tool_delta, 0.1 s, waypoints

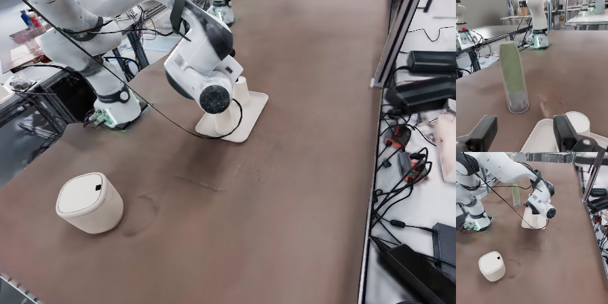R -101 455 782, -9 36 93, 100 8 6, 63. Camera 651, -9 75 66, 99 12 0

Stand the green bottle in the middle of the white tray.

R525483530498478504500
